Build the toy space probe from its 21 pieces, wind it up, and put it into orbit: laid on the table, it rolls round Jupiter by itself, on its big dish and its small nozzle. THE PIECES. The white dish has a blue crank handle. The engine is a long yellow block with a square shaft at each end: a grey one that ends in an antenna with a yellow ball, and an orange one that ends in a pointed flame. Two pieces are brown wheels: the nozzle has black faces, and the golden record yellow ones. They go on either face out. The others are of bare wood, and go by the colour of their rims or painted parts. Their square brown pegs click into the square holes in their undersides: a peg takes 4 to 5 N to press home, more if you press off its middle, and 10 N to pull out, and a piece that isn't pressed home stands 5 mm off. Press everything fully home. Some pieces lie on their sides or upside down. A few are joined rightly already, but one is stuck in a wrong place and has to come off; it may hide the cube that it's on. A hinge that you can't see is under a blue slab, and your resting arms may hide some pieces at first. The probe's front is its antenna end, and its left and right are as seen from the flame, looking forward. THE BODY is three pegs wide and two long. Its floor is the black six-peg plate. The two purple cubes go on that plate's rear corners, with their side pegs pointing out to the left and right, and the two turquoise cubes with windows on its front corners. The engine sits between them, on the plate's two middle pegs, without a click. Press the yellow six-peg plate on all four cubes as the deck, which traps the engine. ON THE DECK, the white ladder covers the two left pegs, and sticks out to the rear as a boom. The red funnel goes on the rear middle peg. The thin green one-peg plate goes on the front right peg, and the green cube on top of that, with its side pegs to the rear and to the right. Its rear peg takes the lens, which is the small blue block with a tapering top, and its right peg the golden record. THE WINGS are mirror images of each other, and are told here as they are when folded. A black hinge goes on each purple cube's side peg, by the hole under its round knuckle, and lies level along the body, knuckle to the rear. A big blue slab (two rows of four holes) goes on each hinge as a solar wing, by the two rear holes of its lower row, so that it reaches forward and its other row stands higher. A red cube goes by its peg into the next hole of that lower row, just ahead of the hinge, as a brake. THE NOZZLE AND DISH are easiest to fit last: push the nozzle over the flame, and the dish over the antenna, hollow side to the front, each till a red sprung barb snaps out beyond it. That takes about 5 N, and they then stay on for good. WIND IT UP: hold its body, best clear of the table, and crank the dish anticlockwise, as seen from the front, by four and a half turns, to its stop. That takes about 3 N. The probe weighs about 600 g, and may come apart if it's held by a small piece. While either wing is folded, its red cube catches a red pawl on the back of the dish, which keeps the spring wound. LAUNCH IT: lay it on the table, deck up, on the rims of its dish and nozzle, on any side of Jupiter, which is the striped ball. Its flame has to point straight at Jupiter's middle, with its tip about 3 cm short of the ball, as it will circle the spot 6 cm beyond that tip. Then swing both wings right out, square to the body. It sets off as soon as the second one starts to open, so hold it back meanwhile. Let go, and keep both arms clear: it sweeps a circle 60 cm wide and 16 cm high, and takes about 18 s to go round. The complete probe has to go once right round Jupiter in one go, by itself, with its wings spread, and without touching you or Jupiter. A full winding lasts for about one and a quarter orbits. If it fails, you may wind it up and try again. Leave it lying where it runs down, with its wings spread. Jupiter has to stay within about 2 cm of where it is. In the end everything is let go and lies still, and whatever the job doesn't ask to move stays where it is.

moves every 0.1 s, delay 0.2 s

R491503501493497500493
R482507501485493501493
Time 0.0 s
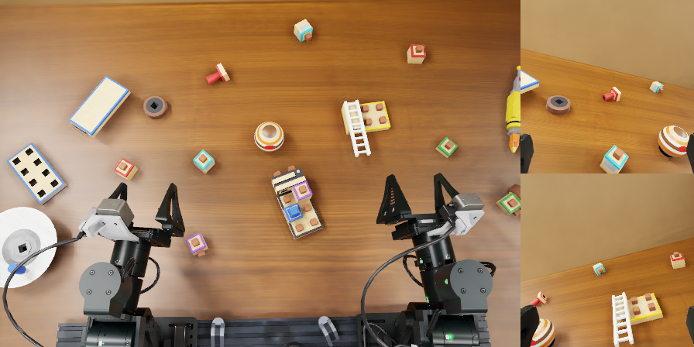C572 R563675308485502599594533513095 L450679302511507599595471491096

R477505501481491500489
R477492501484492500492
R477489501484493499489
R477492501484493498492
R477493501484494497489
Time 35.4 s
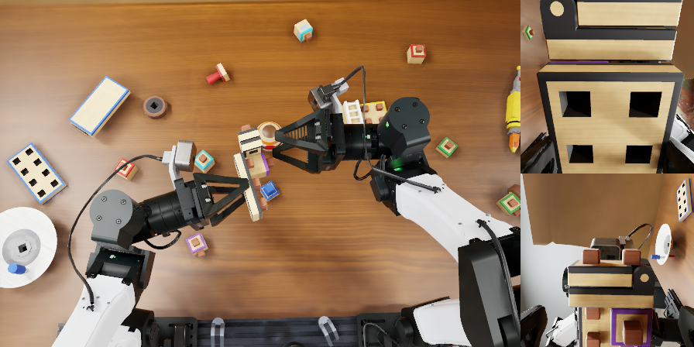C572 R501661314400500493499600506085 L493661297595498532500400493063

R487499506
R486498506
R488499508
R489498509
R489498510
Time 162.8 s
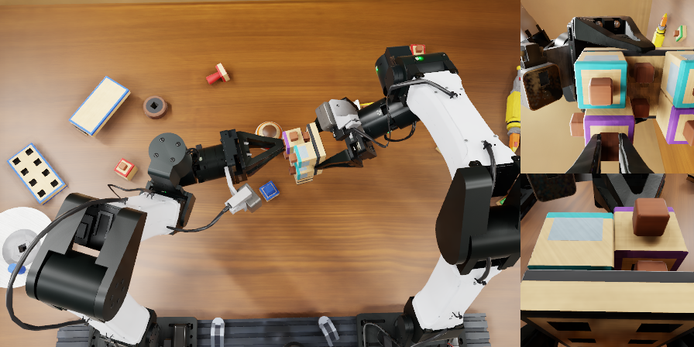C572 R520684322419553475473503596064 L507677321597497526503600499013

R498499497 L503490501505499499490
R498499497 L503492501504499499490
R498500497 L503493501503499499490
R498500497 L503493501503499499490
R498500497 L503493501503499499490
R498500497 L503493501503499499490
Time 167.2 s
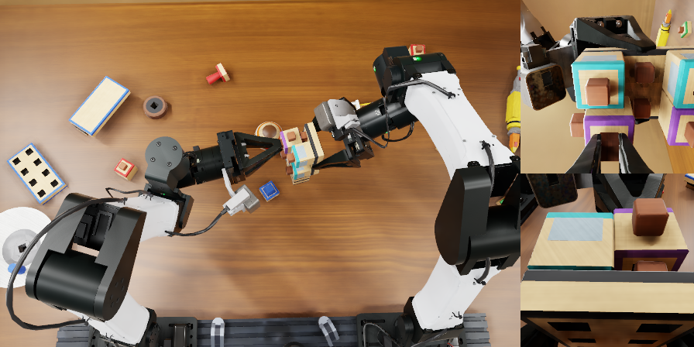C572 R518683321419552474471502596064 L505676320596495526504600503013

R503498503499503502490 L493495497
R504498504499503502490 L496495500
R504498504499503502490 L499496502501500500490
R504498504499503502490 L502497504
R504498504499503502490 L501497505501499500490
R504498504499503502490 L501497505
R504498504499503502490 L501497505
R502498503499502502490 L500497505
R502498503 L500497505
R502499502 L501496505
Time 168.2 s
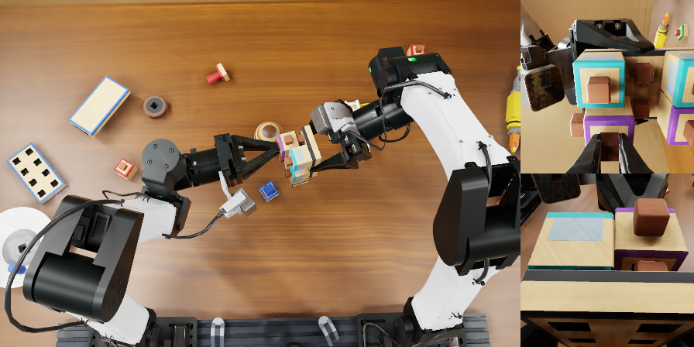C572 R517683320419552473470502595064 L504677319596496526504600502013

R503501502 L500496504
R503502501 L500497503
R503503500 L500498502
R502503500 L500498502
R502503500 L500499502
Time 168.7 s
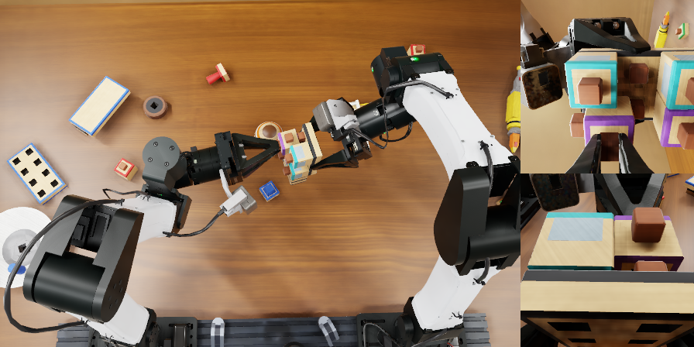C572 R518682321417550474471502596064 L505676320596496526504600503013

R502503500 L500499502
R502503500 L500499502
R501503500
R501503499
R501503499
R501503499
R500502499
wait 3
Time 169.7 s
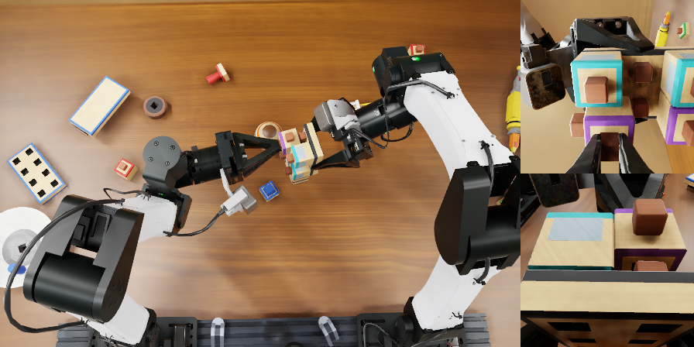C572 R518683321418551474471502596064 L505676320596496526504600503013

L496492504500497502490
L494484507499495504490
L494479505503495503490
L495476504508496501490
L497490501504498500490
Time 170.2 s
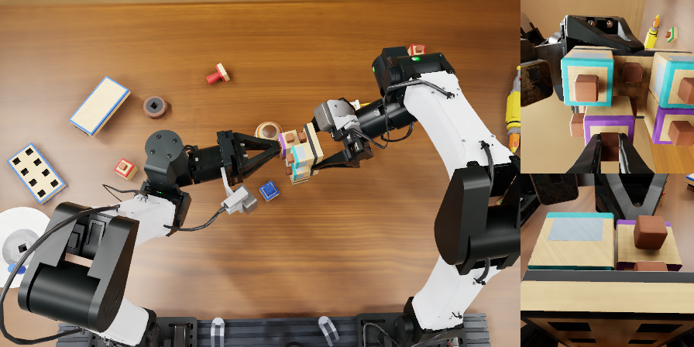C572 R518683321418551474471502596064 L505675320596500527500600498013

L499498499
L500500497500500500490
L499501497
L498501498
L498501498
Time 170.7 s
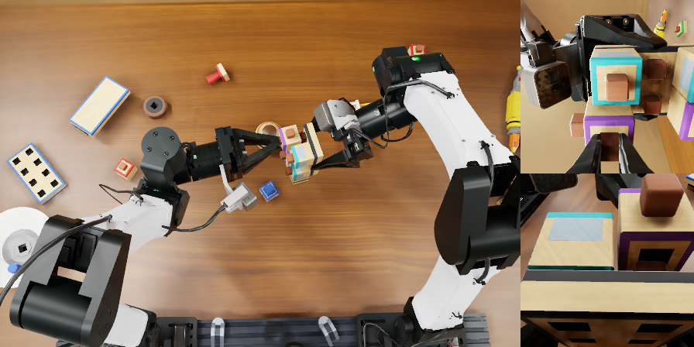C572 R518683321418551474471502596064 L505673320596500527500600501013

L498501499
L498501499
L498501499
L498501499
L498501498
L499501498
L499501497
L499501498
L499501498
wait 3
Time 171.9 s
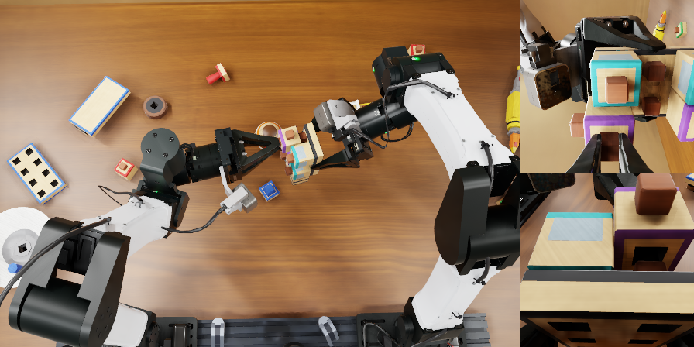C572 R518683321418551474471502596064 L505673320596500527500600501013

hold
L500503500498500500490
L500505499
L500505499
L500504500
L500502500
L500502500
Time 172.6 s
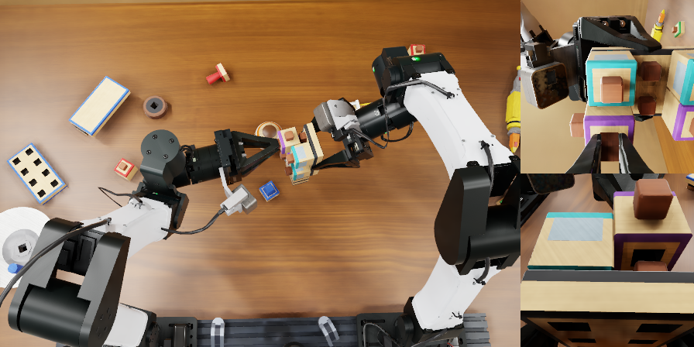C572 R518683321418551474471502596064 L504674319596500528500600500013

L500502500
L500502500
L501502500
L501502500
L500503500
L500503501
L500503500
hold
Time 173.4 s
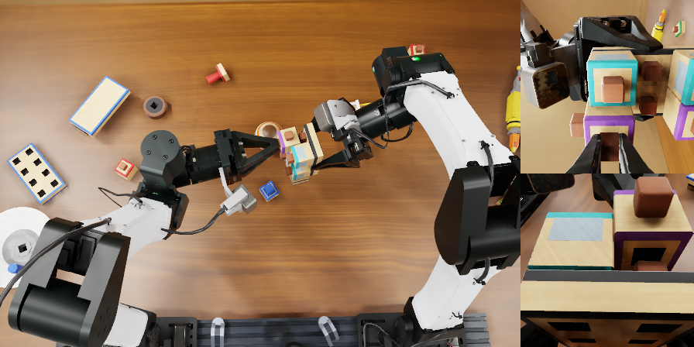C572 R518683321418551474471502596064 L504674319596500528500600500013

hold
hold
L500500500
L500499499
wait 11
L500498500
L500498500
L499498500
L499497500
L499497500
L500497500
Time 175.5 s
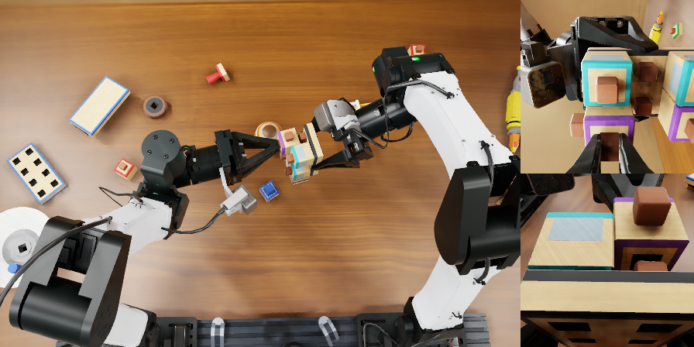C572 R518683321418551474471502596064 L504675319596501528500600498013

L500498500
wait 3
R499501499
R497501498500499499490
R495500497
R494500497501498499490
R494500496 L500500501499499501490
R495500497 L499502501
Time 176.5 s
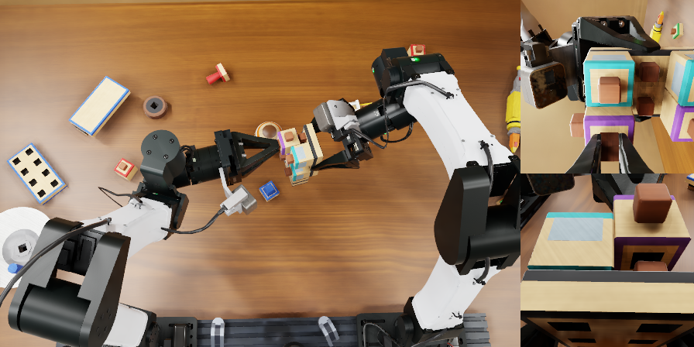C572 R518683321418550473471504596064 L504674319596501527500600498013

R497500498 L500502502499499501490
R497500498 L500503502499499501490
R498499499 L500502502
R498498499 L500500502501499500490
R498498499 L500499502
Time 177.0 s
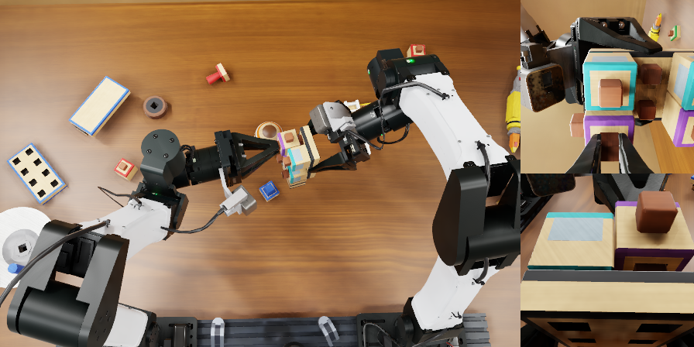C572 R517683320418550472470504595064 L504675319596502527499600496013

R498498499 L500500502
R499498499 L500500502
hold
hold
hold
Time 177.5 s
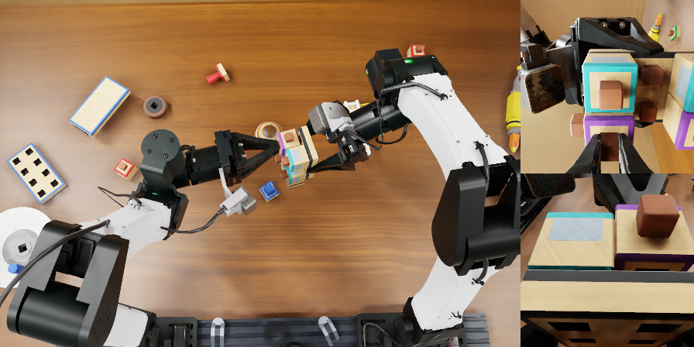C572 R516683320418550472470504595064 L504674319596502527499600497013

hold
L500501502
L500501502
L500501502
hold
hold
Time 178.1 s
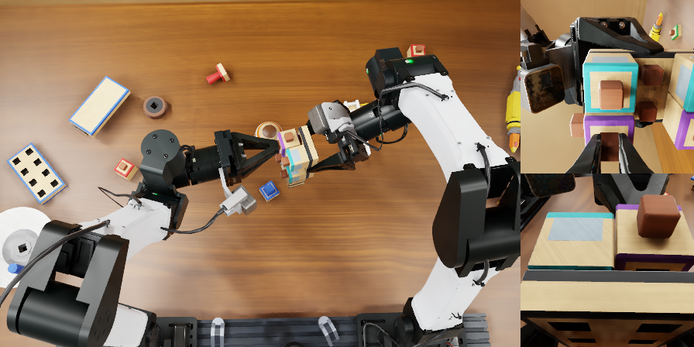C572 R516683320418551473470503595064 L504674319596501527499600497013

hold
R496499498500498502490 L503501499502500499490
R493497496500497503490 L506500498504500498490
R490497495499497503490 L507500499
R487496493499496504490 L510500498500500499490
R485495492498496505490 L510500498
R483494491498496505490 L512499498499501499490
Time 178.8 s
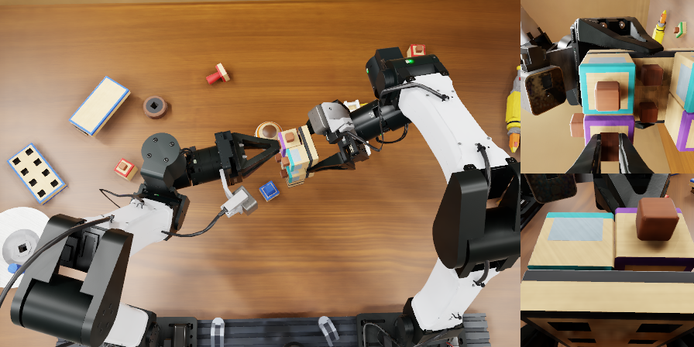C572 R516683320418551473470502595064 L505674319596499528501600502013

R484494491498496505490 L511499498
R484494492498496505490 L510499498
R484493492498496506490 L509498498
R484493492498497506490 L509498498
R488495494498497505490 L507499499
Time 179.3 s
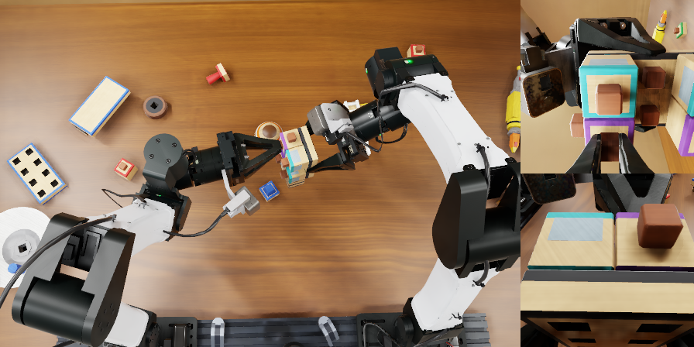C572 R516683320419551473469502595064 L505674319596499528501600501013

R491496495498498504490 L505499500
R493497497498498503490 L504500500499500500490
R493497496498498503490 L504500500
R495498498498499502490 L503500500
R497499499 L502500501
R500500500499500501490 L500501502499499500490
R501501501 L500501502
L500501502
L500501502
L500501502
L500501502
L500501502
L500501502
L499501502
L499501502
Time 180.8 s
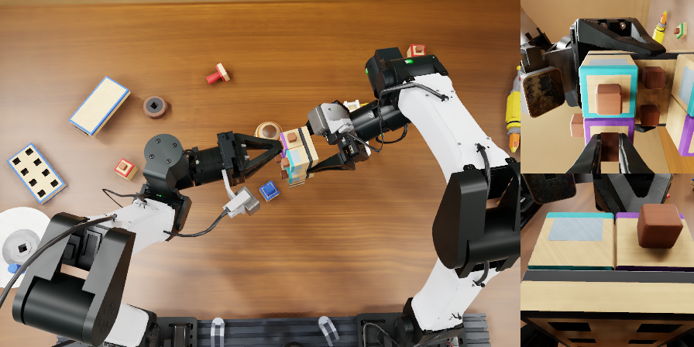C572 R516683320419551473469502595064 L506674319596499528501600501013

L499501502
hold
R499500502
R499499502
R499498502
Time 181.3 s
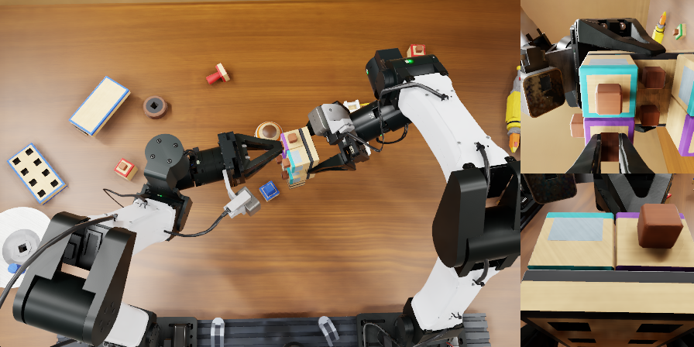C572 R516683319419551472469502595064 L506675319596499527501600500013

R499498501
R499498501
hold
R500498501500501500523
R500498501500501500523
R500499501500500499514
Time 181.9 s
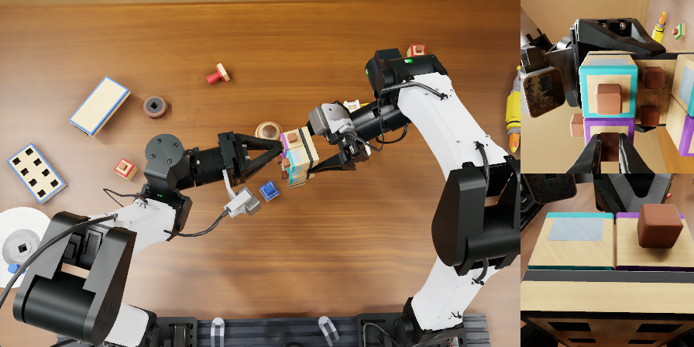C572 R516683320418550472469503595071 L506675319596499528501600500013

L501499497
L501499496
R501503500 L501499496
R512498504500501498500 L501499497
R523493509500502498500 L501499497
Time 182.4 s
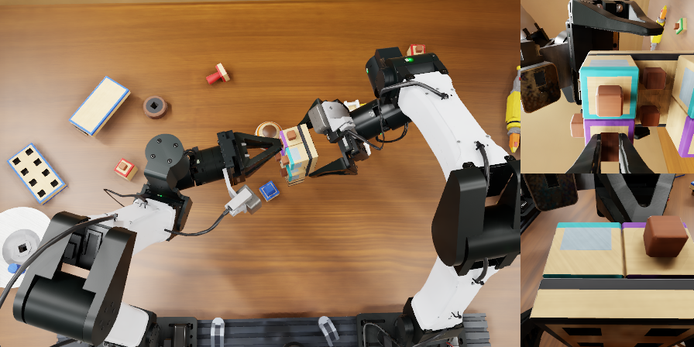C572 R516682320418550472469502595085 L505675320595499530501600500013

R532487510501504496500 L501499497
R539486509503506493500 L501499497
R536495501499509488500 L501499498
R533502495496511484500
R530503489494514481500
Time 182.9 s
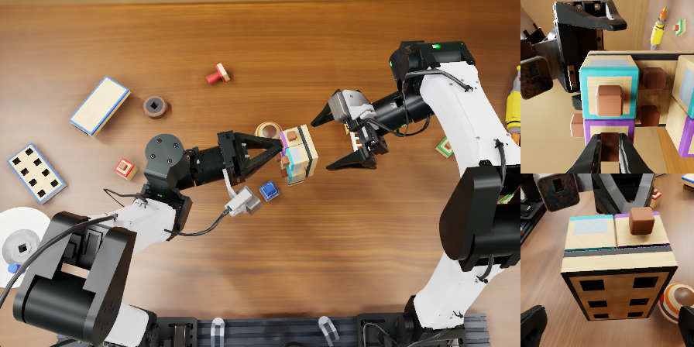C572 R526678322418552476476507597085 L506675320596499529501600500013

R530505486492516480500
R529507485490517480500
R529508486489519481500
R528509488490519482500 L509501512495498502490
R527508489491519483500 L519503523491496505490
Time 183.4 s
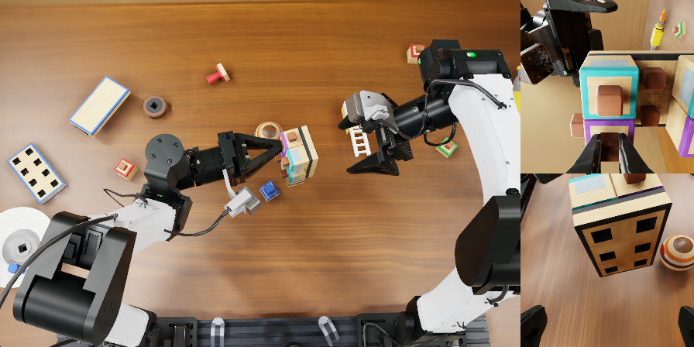C572 R535677320428567486496516599085 L506675319596499529501600500013

R522507490493515487500 L518499525494496504490
R522507490494516488500 L522499529495494507490
R523508491494518488500 L526506532491493510490
R521506491495516489500 L524504527495494509490
R523506491495519488500 L525503525497494511490
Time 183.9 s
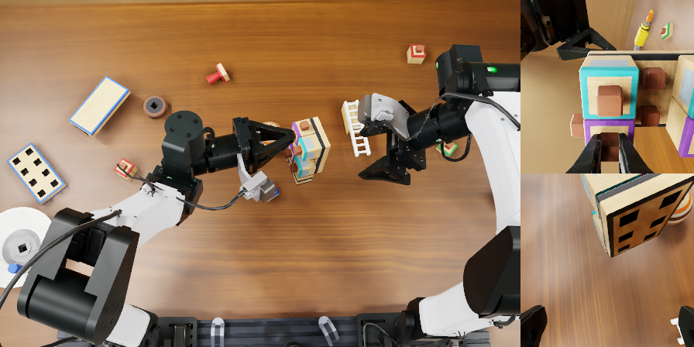C572 R543678318437577494518522596085 L514678327595514529492597479013

R525507491495521488500 L527508522494494515490
R528507490495524487500 L531510517494496518490
R530507489495526487500 L529509513496496519490
R530507489495527488500 L524510508497498520490
R530507489495527488500 L522511503498499521490
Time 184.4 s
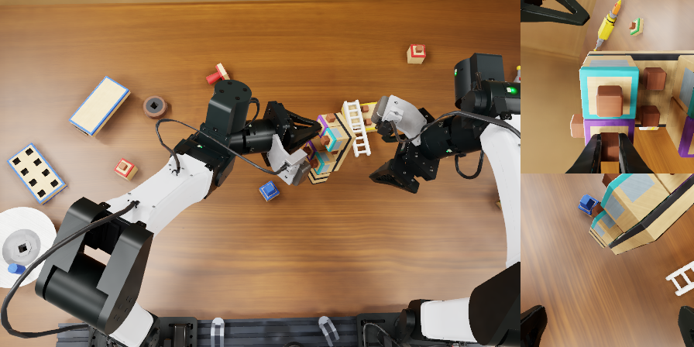C572 R551678317447585507543520588085 L525683331588539526473588460013

R529507490496528489500 L518511498499500522490
R529508490497528490500 L516511495500501522490
R530508489497529491500 L512512492500503522490
R530507489497529491500 L509513491501504522490
R529507490498529491500 L505514488501505522490
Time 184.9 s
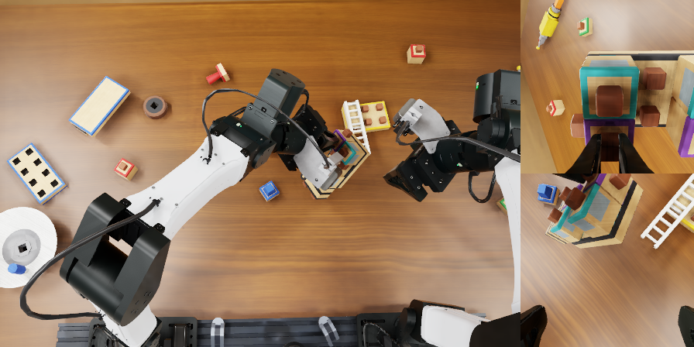C572 R560678314461590521570515569085 L532688326571568517447568450013

R529507490499529492500 L504515486501506522490
R529507489499529493500 L501516485502508523490
R530507488500530493500 L499518484502509523490
R529506488501530494500 L496518484502510523490
R529506488501530494500 L495518484502511522490
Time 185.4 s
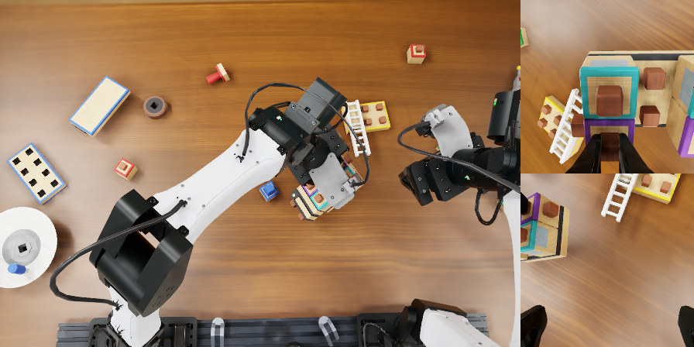C572 R569678312476591533590508543085 L533694316547588506425543450013

R529506488502530495500 L493517484503512522490
R529506488502530495500 L491515484503512522490
R529506487503530496500 L489514484503513522490
R528506488503528496500 L489513487503513521490
R522507489502522497500 L492510493503511516490
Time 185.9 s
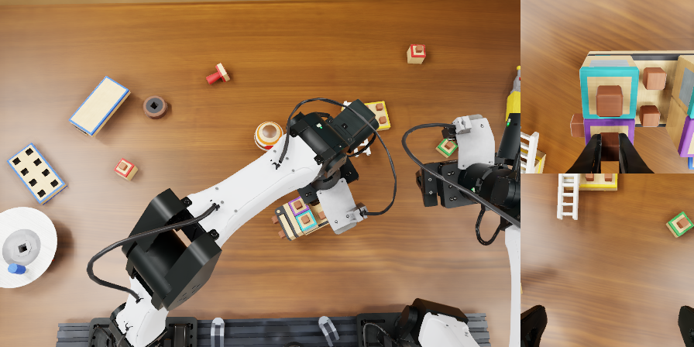C572 R577677310493590544599503511085 L530700306518598498410516460013

R520507490501520497500 L494513499503509510490
R519507491502518497500 L496515502503507507490
R519506491502517497500 L495516501502506506490
R517506491501516497500 L495518498501505506490
R515506492501513497500 L495517497500505506490
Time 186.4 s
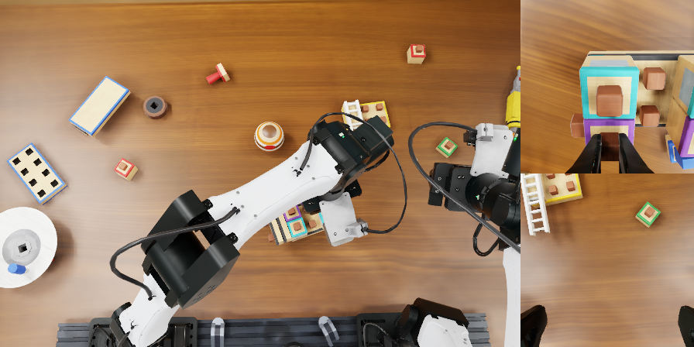C572 R582676308503587549600502490085 L528703303506600499406505467013

R512507494500510497500 L493519496499505506490
R511507494499507498500 L492521496499504506490
R509508495499505498500 L492522496499504506490
R509507495499505497500 L492522496499504506490
R507507495499504497500 L492519496499504506490
